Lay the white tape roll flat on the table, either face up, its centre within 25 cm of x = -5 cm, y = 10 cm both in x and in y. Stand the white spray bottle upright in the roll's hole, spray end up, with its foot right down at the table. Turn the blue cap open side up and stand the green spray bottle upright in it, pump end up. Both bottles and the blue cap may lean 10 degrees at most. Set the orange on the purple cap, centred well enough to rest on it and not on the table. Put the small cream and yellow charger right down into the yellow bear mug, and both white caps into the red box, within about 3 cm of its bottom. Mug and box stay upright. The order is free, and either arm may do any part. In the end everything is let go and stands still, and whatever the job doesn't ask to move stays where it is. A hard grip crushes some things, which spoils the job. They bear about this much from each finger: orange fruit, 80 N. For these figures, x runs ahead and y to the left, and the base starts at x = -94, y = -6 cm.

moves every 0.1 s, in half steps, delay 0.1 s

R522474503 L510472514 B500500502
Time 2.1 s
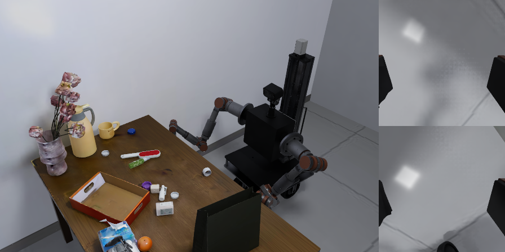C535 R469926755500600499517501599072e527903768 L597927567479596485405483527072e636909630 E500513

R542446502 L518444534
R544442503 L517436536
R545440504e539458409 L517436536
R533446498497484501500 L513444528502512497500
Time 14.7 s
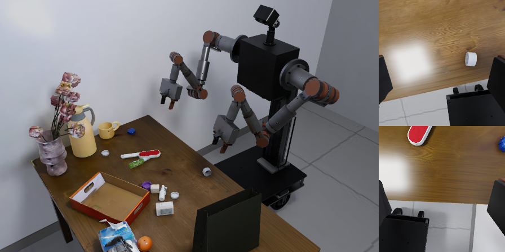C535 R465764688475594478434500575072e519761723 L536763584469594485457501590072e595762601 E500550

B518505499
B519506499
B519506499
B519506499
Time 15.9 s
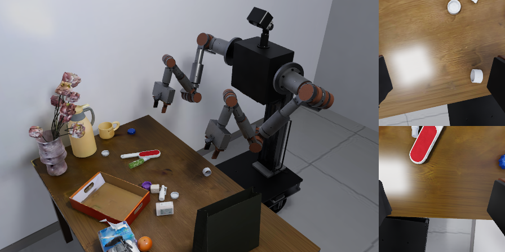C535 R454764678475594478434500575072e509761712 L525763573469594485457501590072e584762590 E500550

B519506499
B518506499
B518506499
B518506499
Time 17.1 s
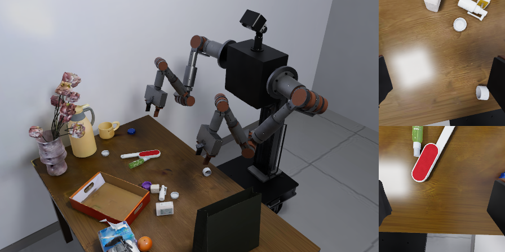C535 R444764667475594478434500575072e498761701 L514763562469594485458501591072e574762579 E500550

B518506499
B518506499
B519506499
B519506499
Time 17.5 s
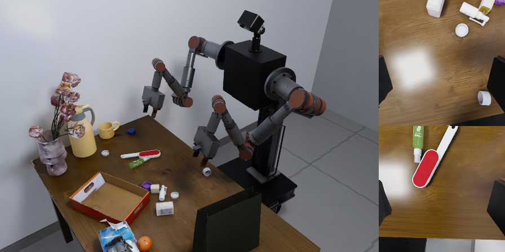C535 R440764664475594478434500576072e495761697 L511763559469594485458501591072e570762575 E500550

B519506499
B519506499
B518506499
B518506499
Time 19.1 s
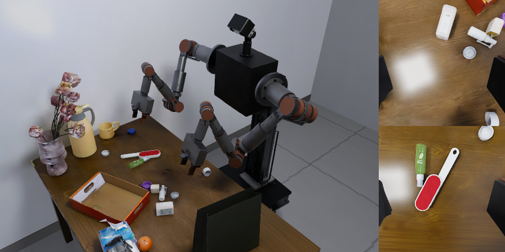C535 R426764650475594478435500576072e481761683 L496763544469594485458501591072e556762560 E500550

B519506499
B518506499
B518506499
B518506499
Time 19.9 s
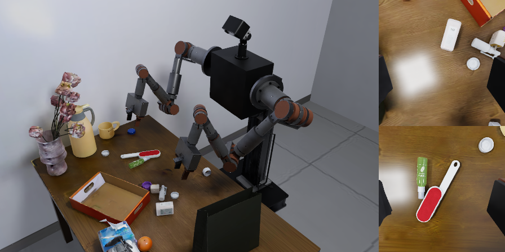C535 R419764643475594478435500576072e474761676 L489763537469594485458501591072e548762553 E500550

B518506499
B518506499
B518505499
B518505499
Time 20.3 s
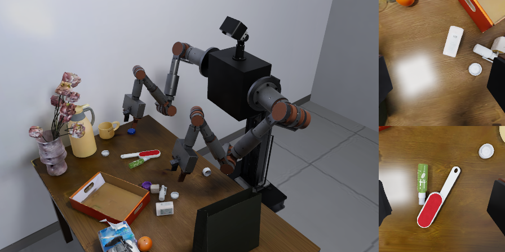C535 R416764639475594478435500576072e471761672 L485763533469594485459501591072e545762549 E500550

B519505499
B519506499
B519506499
B519506499
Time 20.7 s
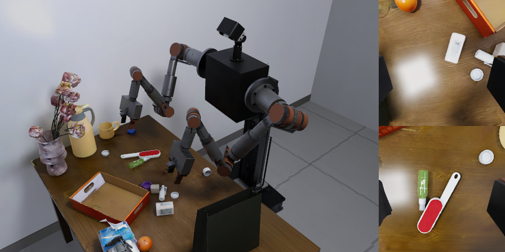C535 R412764636475594478435500576072e467761669 L482763530469594485459501591072e541762546 E500550

B518506499
B518506499
B518506499
B518506499
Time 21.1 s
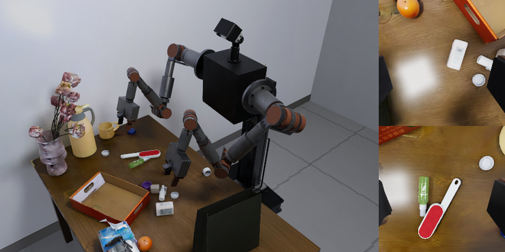C535 R409764632474594478435500576072e464761665 L478763526469594485459501591072e537762542 E500550

B518506500
B514505500
B509503500
B505502499
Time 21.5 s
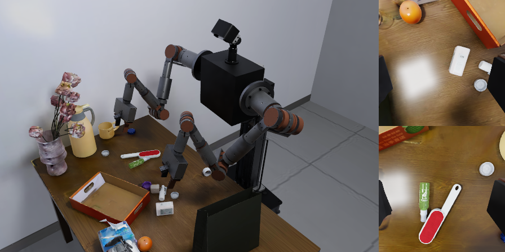C535 R405764629474594478435500576072e461761662 L475763523469594485459501591072e534762539 E500550

hold
hold
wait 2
R489512502501504498500e496504507
R459546512503516495500e487512520
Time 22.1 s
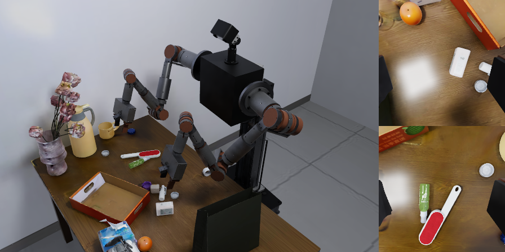C535 R404764628474594478436500577072e459762662 L474763523469594485459501591072e534762538 E500550

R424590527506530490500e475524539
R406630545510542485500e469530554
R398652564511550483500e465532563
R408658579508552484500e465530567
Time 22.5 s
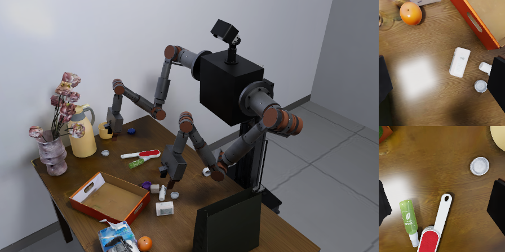C535 R387786635478597489458501591072e455766670 L474763522469594485459501591072e534762538 E500550

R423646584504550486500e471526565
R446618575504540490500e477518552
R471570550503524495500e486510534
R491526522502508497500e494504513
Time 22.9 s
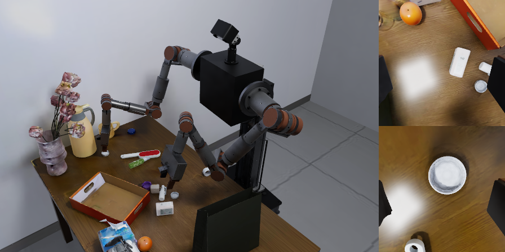C535 R372814651484599499491500600072e449771682 L474763523469594485459501591072e534762538 E500550

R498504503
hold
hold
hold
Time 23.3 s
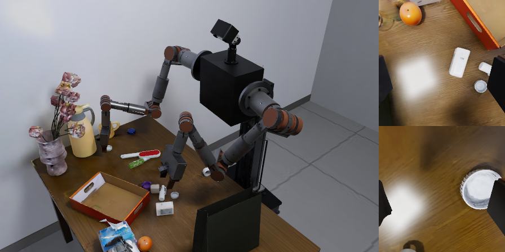C535 R372816652485599500493499600072e448771684 L474763523469594485459501591072e533762538 E500550

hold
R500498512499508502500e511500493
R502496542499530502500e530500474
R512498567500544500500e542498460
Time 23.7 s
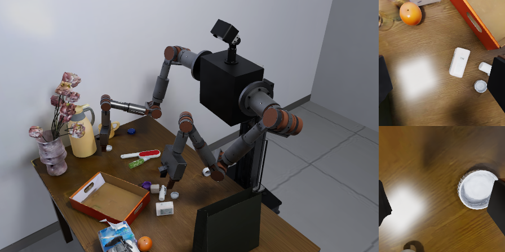C535 R371816655484599500499500600072e450771682 L474763523469594485459501591072e533762538 E500550

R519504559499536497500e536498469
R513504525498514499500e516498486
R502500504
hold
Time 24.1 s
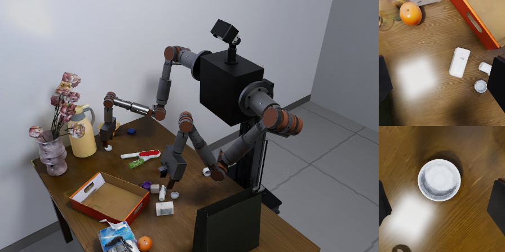C535 R374816664485599503519500598072e455771677 L474763523469594485459501591072e533762538 E500550

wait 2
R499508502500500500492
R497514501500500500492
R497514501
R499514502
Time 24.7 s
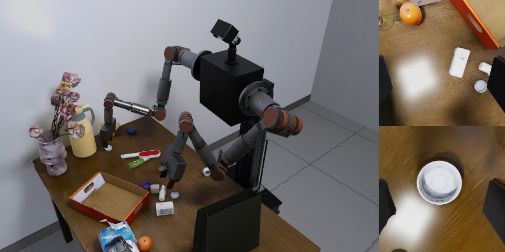C535 R373817664484599503519500598065e456771677 L474763523469594485459501591072e533762538 E500550

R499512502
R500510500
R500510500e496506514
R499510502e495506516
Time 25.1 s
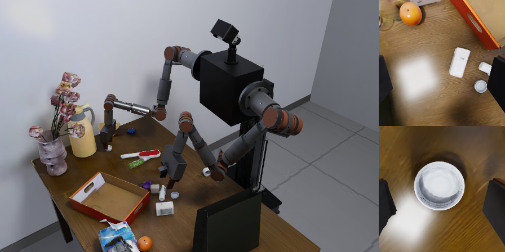C535 R373820664485599503519500598065e456772678 L474763523469594485459501591072e533762538 E500550

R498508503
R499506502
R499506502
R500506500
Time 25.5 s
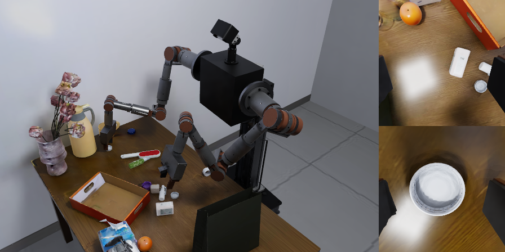C535 R373822665485599503519500598065e456773680 L474763523469594485459501591072e533762538 E500550

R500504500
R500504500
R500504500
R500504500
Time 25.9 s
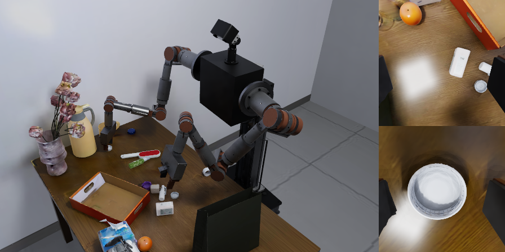C535 R373823665485599503519500598065e456773680 L474763523469594485459501591072e533762538 E500550

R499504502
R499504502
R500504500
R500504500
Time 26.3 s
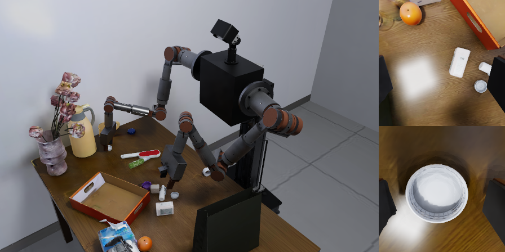C535 R373824665485599503519500598065e456773680 L474763523469594485459501591072e533762538 E500550

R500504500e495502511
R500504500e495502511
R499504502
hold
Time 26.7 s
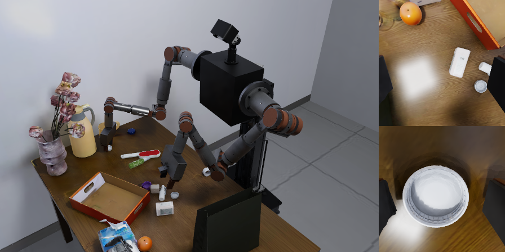C535 R372825665485599503519500598065e456774682 L474763523469594485459501591072e533762538 E500550

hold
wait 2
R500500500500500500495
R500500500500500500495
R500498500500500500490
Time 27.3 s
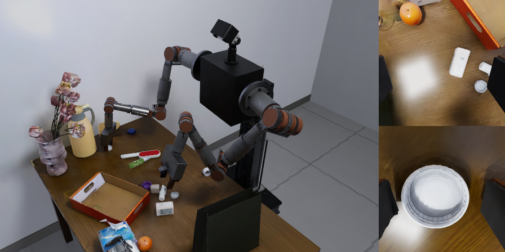C535 R372825665485599503519500598062e456774682 L474763523469594485459501591072e533762538 E500550

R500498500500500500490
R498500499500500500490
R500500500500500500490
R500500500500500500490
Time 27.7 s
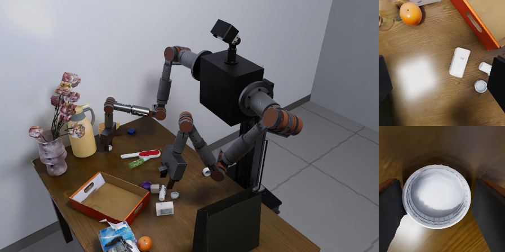C535 R373826665485599503519500598047e456774682 L474763523469594485459501591072e533762538 E500550

R500500500500500500490
R500498500500500500490
R500500500500500500495
R500500500500500500495
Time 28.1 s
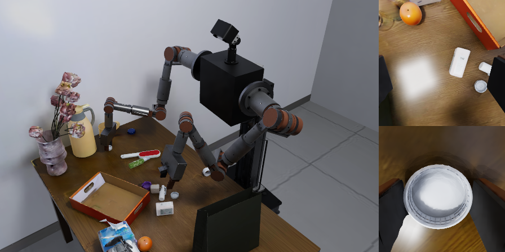C535 R373826665485599503519500598045e456773682 L474763523469594485459501591072e533762538 E500550

R500456500500500500495
R500412500500500500505
R494398498
R496400500
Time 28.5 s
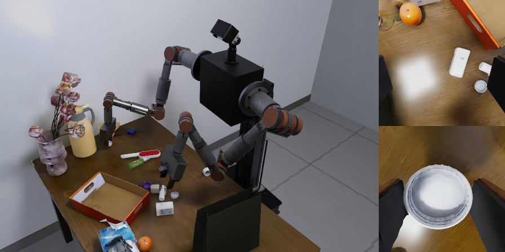C535 R373814665486599503519500598045e453772680 L474763523469594485459501591072e533762538 E500550

R496400500
R497398498
R494442498
R494486498
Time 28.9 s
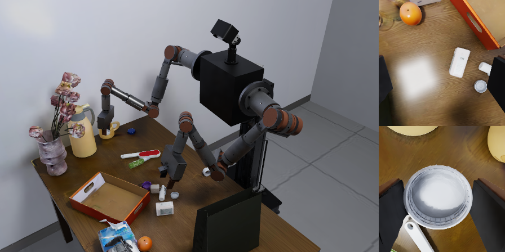C535 R373794665485599503519500598045e446767677 L474763523469594485459501591072e533762538 E500550

hold
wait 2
R497502489500496500500e499498497
R491506461500484504500e505496492
R486514425499468509500e514496485
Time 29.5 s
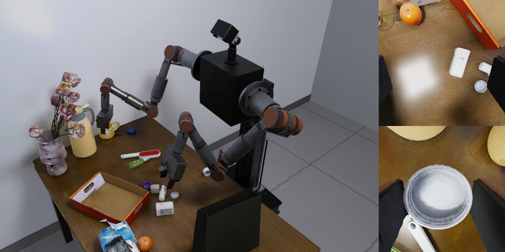C535 R372794663484599502516500599045e445766676 L474763523469594485459501591072e533762538 E500550

R489520387497454512500e520496479
R495522353493444515500e525494475
R509524324491436518500e530492471
R526522304489432521500e532490471
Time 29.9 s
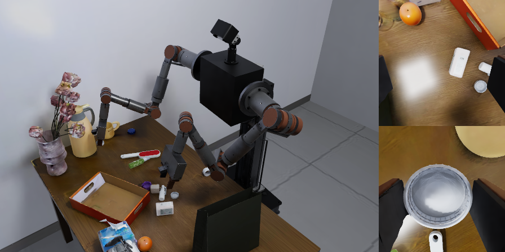C535 R369798636474596491479503598045e449765672 L474763523469594485459501591072e533762538 E500550

R547516293487432520500e534488469
R569512293486436519500e531486470
R587506302484440521500e533488474
R594502323484446521500e531490477
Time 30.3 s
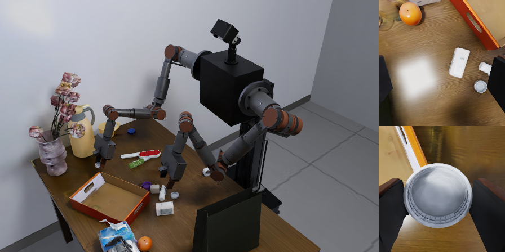C535 R380802591469589466433505574045e456763665 L474763523469594485459501591072e533762538 E500550

R598500347487452518500e527490479
R587496380489462514500e521490482
R569496413491474511500e516492489
R543498451494484506500e511496493
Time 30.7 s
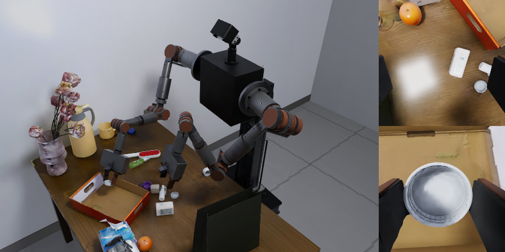C535 R399802560472581448412501548045e462761661 L474763523469594485459501591072e533762538 E500550

R517498485497494501500e504498498
R504500498
hold
hold
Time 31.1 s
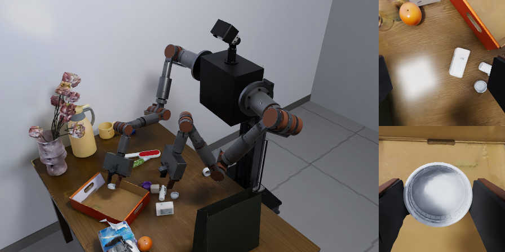C535 R403801556474579445410500543045e463761661 L474763523469594485459501591072e533762538 E500550

hold
R499522497e501502503
R498578496e499508509
R502618501e499512516
R505600508e499510513
R503542507e500504504
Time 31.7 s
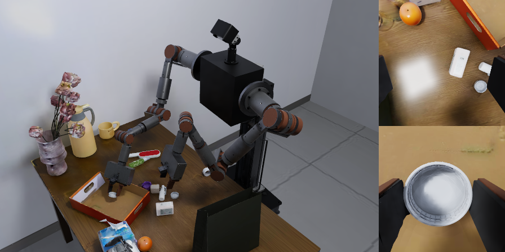C535 R403818555474579444410500543045e463762662 L474763523469594485459501591072e533762538 E500550

R501508503
hold
hold
hold
R501500498500500500514
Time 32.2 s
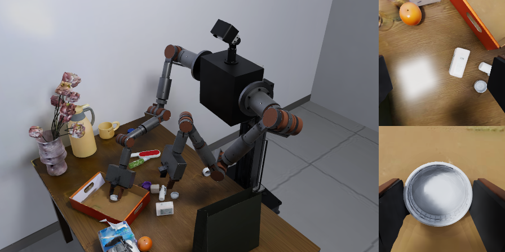C535 R403822556474579445410501543045e463763663 L474763523469594485459501591072e533762538 E500550

R500500500500500500511
hold
hold
hold
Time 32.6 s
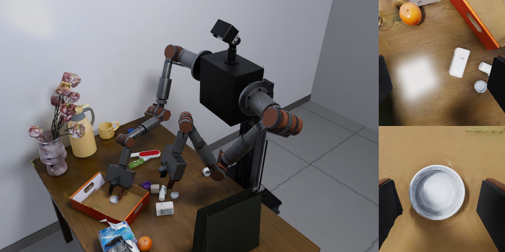C535 R403822556474579445410500543056e463763663 L474763523469594485459501591072e533762538 E500550

hold
R500464500
R500430500
R499418497
R499416497e472492504
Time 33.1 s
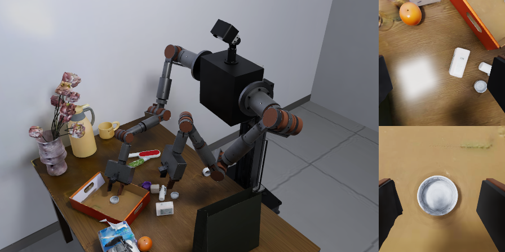C535 R403812556474580445410501543056e462762662 L474763523469594485459501591072e533762538 E500550

R499416497e461490506
R493418500
R496452500
R498488499
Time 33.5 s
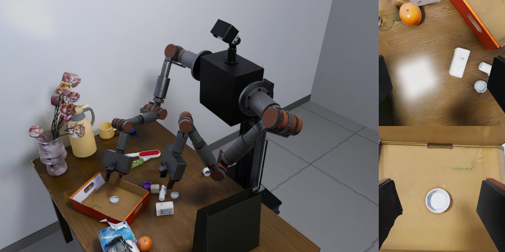C535 R402796556474579445410500543056e458760662 L474763523469594485459501591072e533762538 E500550

hold
hold
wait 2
R499494502501500503500e497502505
R502478508499500509500e486510519
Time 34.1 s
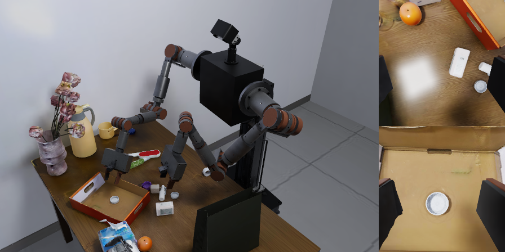C535 R403794556474579445410500543056e457760663 L474763523469594485459501591072e533762538 E500550

R510460518495496516500e472520541
R526454526494492520500e461526558
R553462536496490521500e454526570
R579472543495484518500e452524576
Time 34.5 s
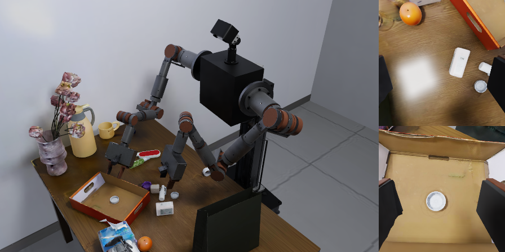C535 R407786560466573441409491541056e451764671 L474763523469594485459501591072e533762538 E500550

R596494553499480513500e453520579
R598510559502482508500e460514572
R584516555503484507500e469508556
R553514536502488504500e482504536
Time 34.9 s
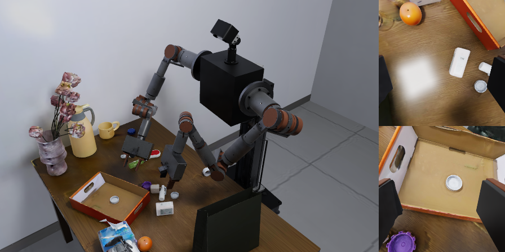C535 R427785571468570436406484529056e442768686 L474763523469594485459501591072e533762538 E500550

R519506514e493500515
hold
hold
hold
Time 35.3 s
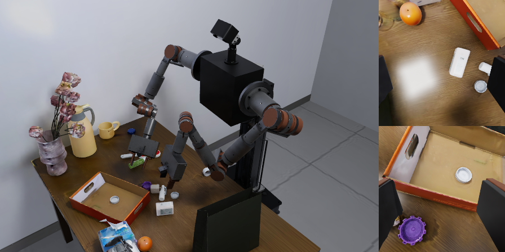C535 R433786574471571436405482524056e440768691 L474763523469594485459501591072e533762538 E500550

hold
R517510503500498500500e503504507
R564534514502486501500e511514524
R626564532502472501500e518524547
R681584557502462497500e523530564
R720590586503456492500e529530575
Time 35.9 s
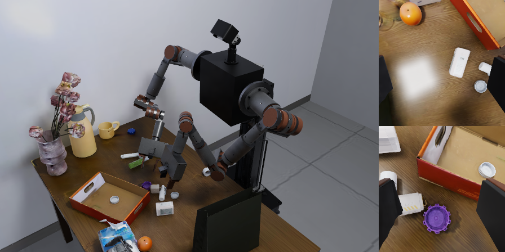C535 R452795579480571432402482511056e443772697 L474763523469594485459501591072e533762538 E500550

R741580613503452488500e530528580
R739560631505454482500e529522577
R713538634504460479500e526516571
R666518616502468482500e520510558
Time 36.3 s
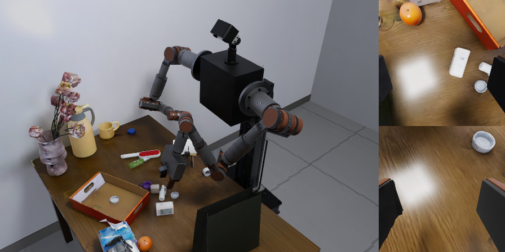C535 R502810603512572432403493476056e449777713 L474763523469594485459501591072e533762538 E500550

R598506573502482489500e512504534
R537502528502494494500e504502512
R507500504
hold
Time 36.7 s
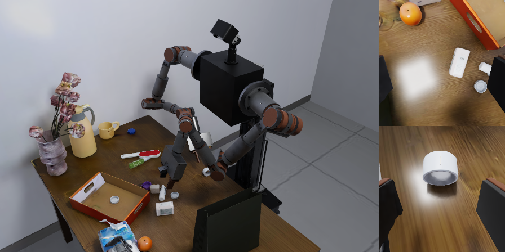C535 R521812617525571434406500465056e451778720 L474763523469594485459501591072e534762538 E500550

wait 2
L493518515499506497500e508506498
L475568558499520487500e521518497
L473632611500534477500e537532497
L500686646505540465500e549540498
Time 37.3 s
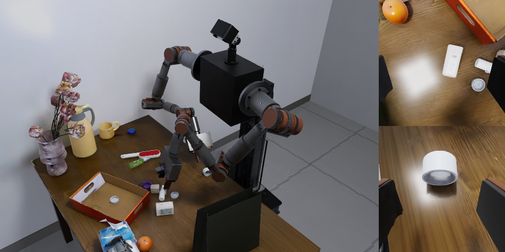C535 R521812616525571434406500465056e451778720 L470773532473596489469502595072e536765538 E500550

L542708654508536460500e550538499
L572684630509526463500e548532499
L563618580507514474500e531520500
L529546525502504489500e513508501
